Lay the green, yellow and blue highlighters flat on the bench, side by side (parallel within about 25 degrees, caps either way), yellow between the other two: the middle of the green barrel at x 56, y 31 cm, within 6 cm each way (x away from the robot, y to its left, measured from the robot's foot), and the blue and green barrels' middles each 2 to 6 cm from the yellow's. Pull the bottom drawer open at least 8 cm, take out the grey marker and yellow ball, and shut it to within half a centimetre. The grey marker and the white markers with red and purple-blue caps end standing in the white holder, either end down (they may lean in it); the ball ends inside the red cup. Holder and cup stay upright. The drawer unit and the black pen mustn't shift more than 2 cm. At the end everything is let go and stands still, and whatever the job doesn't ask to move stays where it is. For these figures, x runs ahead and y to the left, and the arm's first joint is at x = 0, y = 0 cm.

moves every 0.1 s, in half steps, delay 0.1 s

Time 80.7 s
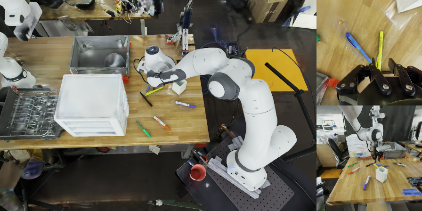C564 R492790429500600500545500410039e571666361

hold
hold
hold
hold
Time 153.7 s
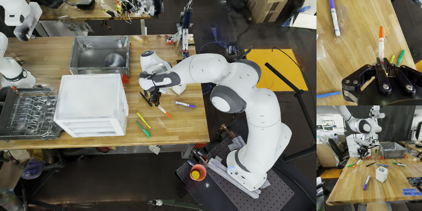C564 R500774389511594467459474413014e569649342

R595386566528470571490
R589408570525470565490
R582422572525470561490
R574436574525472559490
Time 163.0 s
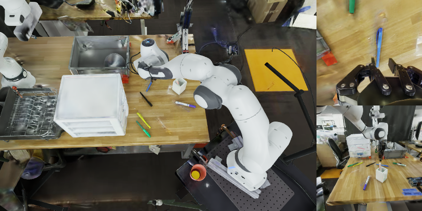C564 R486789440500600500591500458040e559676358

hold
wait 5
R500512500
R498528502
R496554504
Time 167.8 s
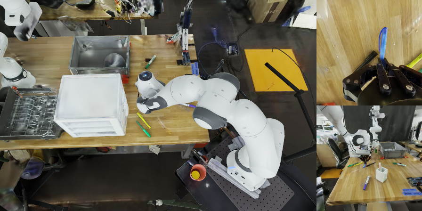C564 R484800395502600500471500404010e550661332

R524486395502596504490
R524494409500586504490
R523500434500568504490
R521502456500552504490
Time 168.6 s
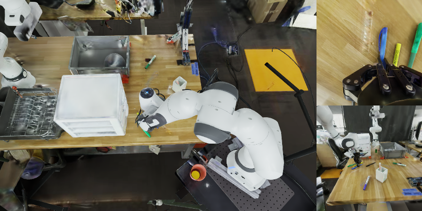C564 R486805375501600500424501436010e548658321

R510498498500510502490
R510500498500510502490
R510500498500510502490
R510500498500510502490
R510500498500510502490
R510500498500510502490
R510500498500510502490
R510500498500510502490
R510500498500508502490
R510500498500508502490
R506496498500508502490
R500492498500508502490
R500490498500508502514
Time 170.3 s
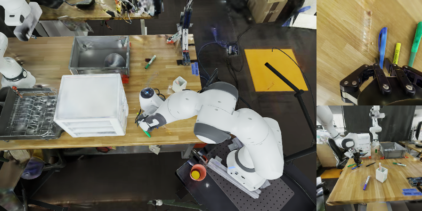C564 R486805376501600500423501436023e547658321

R528424513490496486500
R555410527481484474517
R577400542475476465517
R603410562467464455515
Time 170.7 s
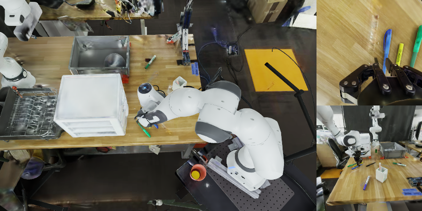C564 R490800378510599496426505433029e549656322

R624422575461456447506
R636442587457450441500
R640460595455448437500
R628480593457450439500
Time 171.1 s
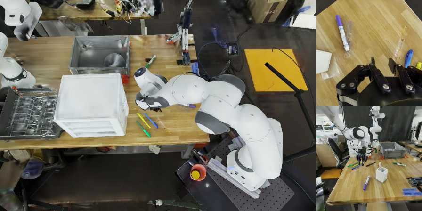C564 R510789389539590483445508417040e551658329

R614494588459452443500
R585500570467460453500
R565498557471466461500
R533492533481478474500
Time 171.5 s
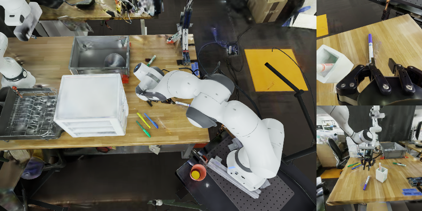C564 R529789401567572480468504405040e547670338

R508484518488488486500
R494476508494496494500
R490470504
R492470502
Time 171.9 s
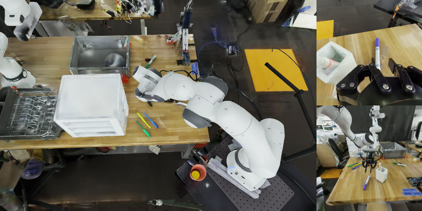C564 R532791404574565481475501403040e544678340

R496472500
R498478500
R500484500
R502490498
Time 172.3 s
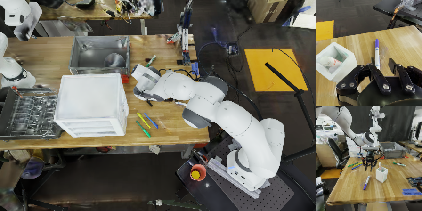C564 R531789405574564481475500403040e544678341

R502494496
R502496496
R502498496
R502498496
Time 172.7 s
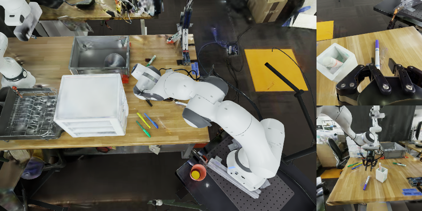C564 R531788405574564480474500403040e545678341

R502498496
R504500496
R504500496
R504500496
R502500496
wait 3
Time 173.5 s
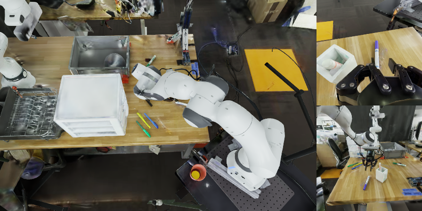C564 R532787405574564480474500403040e545677341

hold
R498504500
R498504502
R498504502
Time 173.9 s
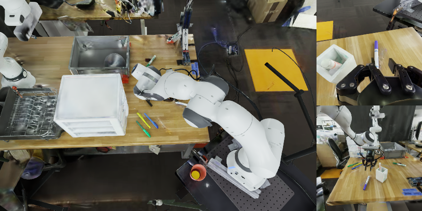C564 R532787404574564480474499403040e545677340

R498502504
R500502504
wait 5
R504514500
R508526502
R516546502
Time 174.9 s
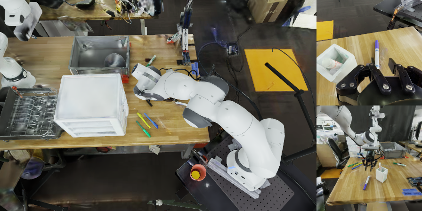C564 R532788405574564480475500403040e545677341

R520564504
R520574504
R518576502
R510564500
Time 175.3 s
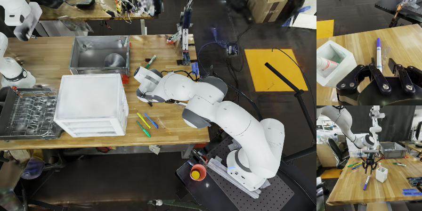C564 R535795405574564481476500403040e544679341

R504552498
R498540496
R496532496
R494528496
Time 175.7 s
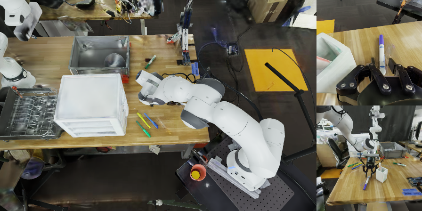C564 R537801405575563482477500403040e543683342

R494526494
R494526494
R496524494500506502500
R494522494500506502500
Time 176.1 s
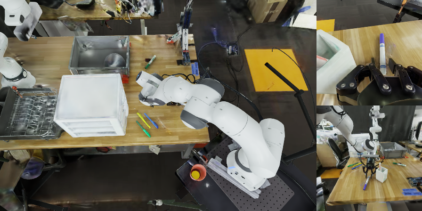C564 R538803405575563483477500403040e543683342

R494518494500506502500
R494516494500506502460
R494514494500506504460
R494514494500506504462
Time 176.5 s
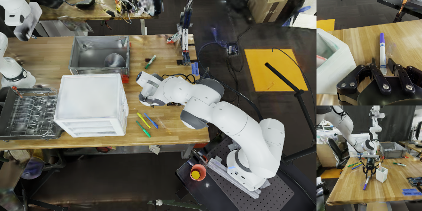C564 R538804405575563483477500403033e543684342

R494512496500506502472
R496508496500504502481
R494508494500504502486
R494508494498502502486
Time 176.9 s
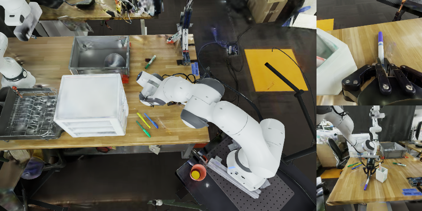C564 R538804405575564482476501403014e543684343

R494508494498502502486
R494508494
R494508494
R494494494
R494480494
R494450496498498510490
R494420496500496520490
R496380498501490538490
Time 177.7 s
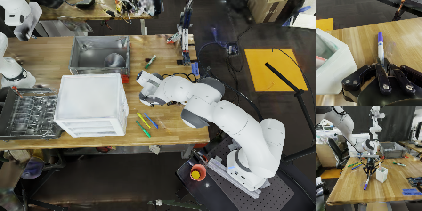C564 R537803405573566482475501403014e545681342

R502348498499486552490
R508320498499478570490
R518304500500474584490
R524304503500470592490
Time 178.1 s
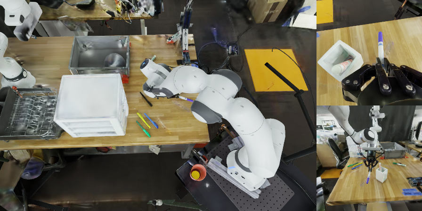C564 R532786410555583488481499402014e555660338

R524308505500468596490
R518334518500468594490
R511358532502468592490
R503404546504470584490
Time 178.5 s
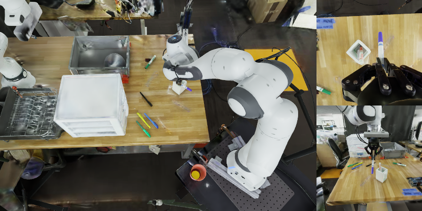C564 R533758417512599494494494400014e580637331

R499442558506472576490
R495486560507474564490
R491516560507476554490
R489532548509478542490
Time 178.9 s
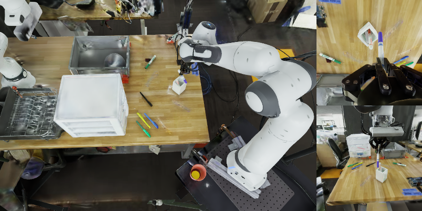C564 R533748425472596494505496400014e591632330

R489540540509480532490
R487530528506484520490
R486516522506488510490
R486504518506490506490
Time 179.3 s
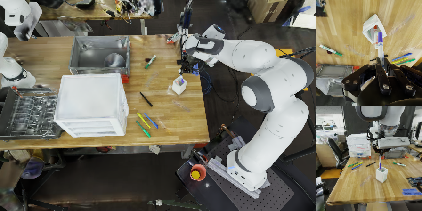C564 R534753429458591494511498401014e590634334

R486496514506490504490
R490494514506492504490
R492496514506492504490
R496498512504494502490
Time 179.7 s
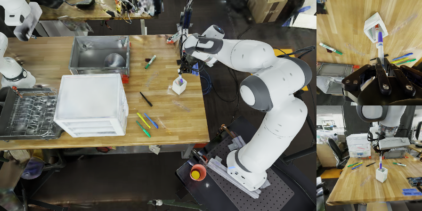C564 R533753430457590494512499401014e590634335

R498502508
R500504504
hold
hold
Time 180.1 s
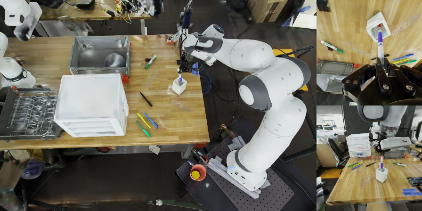C564 R532753432457590495515501401014e589635336

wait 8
R500498498
R500498496
R498498496
R498498496
R498498496
R500498498
R500496498
hold
R502498502500498508490
R506498508500498514490
R512500512500496520490
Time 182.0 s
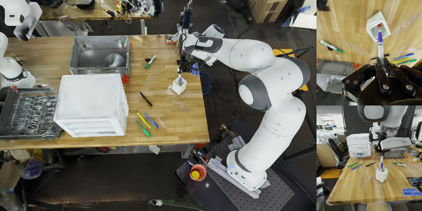C564 R532753431455589494515501401014e589635336

R518504516500494522490
R518508514500494516490
R512514510500496508490
R504514508
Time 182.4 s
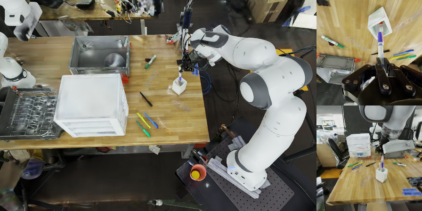C564 R534752433446584493516502401014e591635337

R496512504
R496512504
R496512506
R496518508
R494522510
R496532512
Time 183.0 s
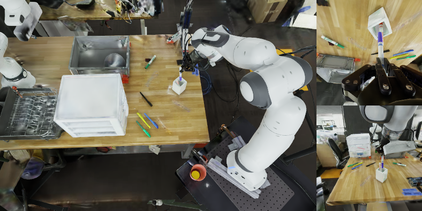C564 R534752433446584493516502401014e591635338

R496540514
R500548514
R502554516
R504558516
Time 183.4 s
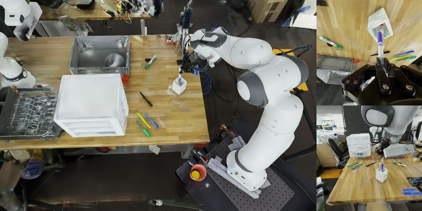C564 R534756433446584492517501401014e589637340

R504562516
R506564516
R506564514
R508562512
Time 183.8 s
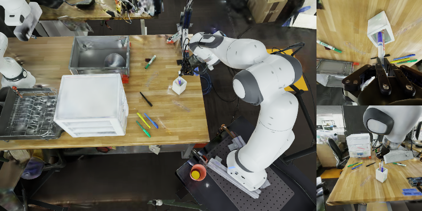C564 R534764433445583491517501401014e587640343

R508560512
R508552512
R506544512
R504530512
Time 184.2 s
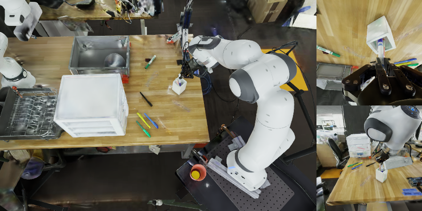C564 R535771433446583491517500401014e586642346

R504520512
R502514512
R504510512
R504512512
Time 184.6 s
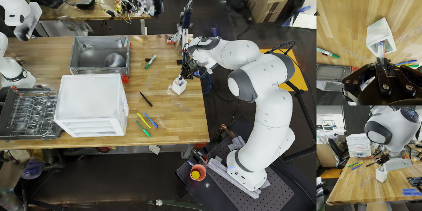C564 R535772433446583491517500401014e585643347

R504512512
R504512508
R502508506
R500504504
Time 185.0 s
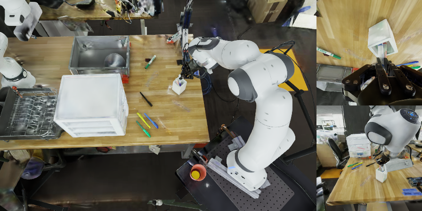C564 R536773434446584492517502401014e585644348

hold
hold
hold
hold
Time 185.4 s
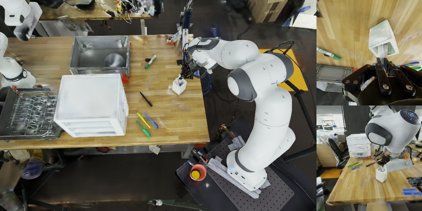C564 R535774435446584493517502401014e585644348

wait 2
R500500498500500500514
R500498498500500500511
R500500498500500500511
hold
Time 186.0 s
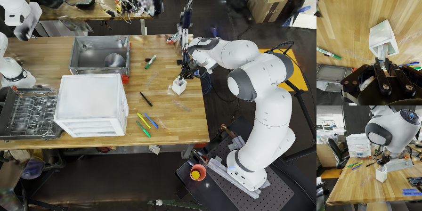C564 R535774435446584493517502401023e585644348

R506490498
R510482498
R520462500
R530440499
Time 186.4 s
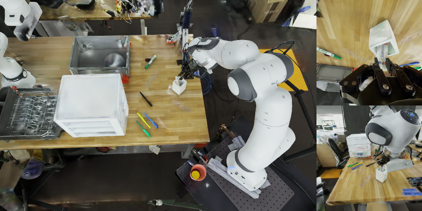C564 R536773435446584493517502401025e586644348

R548414495500498500535
R562396485498498500535
R571392474494498498533
R575394464492500498524
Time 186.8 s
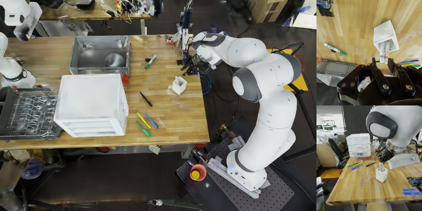C564 R540764438445583496517506402040e589640345

R571412458492500496515
R565428457492500496506
R547456457492500496500
R529478461490500496500
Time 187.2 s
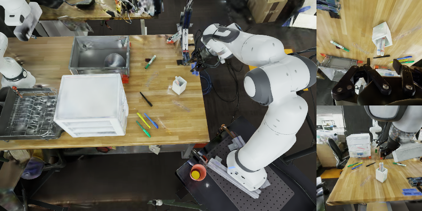C564 R549750438444583496517507402060e595635339

R517492464490500496500
R513500468490500494500
R513500472492500494500
R511498474492500494500
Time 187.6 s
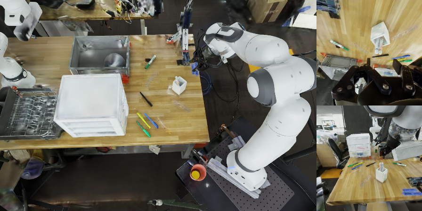C564 R551749437444583495517506402060e597634337

R510496478494500496500
R506494484
R504494490
R502496496
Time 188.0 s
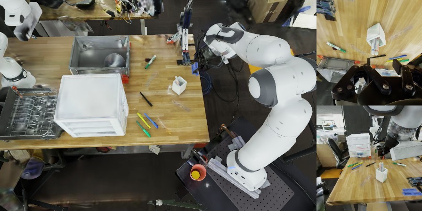C564 R552749434446584493518503402060e598633336

hold
hold
R498504502
R498504502
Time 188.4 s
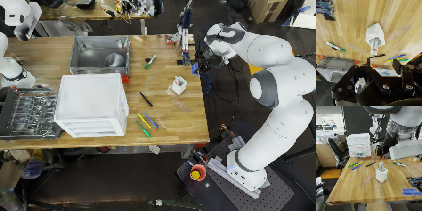C564 R552748433446584492517502402060e598633335

R500504504
R500502504
R500502504
R500502504
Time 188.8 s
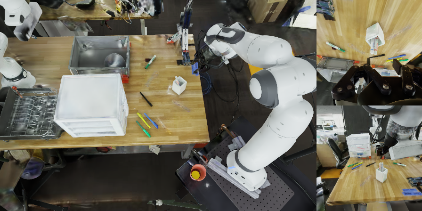C564 R552748433446584492517502402060e598633335

R500502504
R500502504
R500502504
R500502504
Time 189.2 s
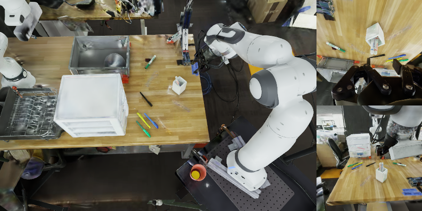C564 R552748433446584492517502402060e598633335

R500502504
R500502504
R500502504
R500502504
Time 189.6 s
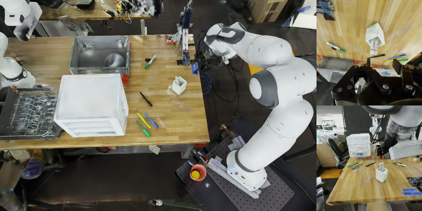C564 R552748433446584492517502402060e598633335

R498502504
R498502504
R498500504
R498500504
R498500504
R498500504
done
